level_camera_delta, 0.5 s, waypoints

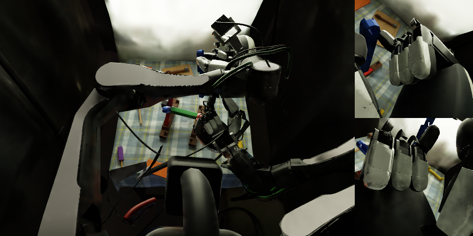R 116 506 355, 28 -42 86, 71 -52 -48, 26, tips 45 98 67, 46 46 72, 24 75 6, 38 73 -9, 50 73 -26. L 75 472 469, -69 70 17, 48 28 83, 18, tips 38 -94 71, 39 -49 73, 23 -73 11, 38 -73 -4, 48 -73 -18. Camera 755, 1 86 50, 100 -1 0

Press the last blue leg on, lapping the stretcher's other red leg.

R473507496469503532505t500500500i500501500 L500499501500499499482t500500500m500500500
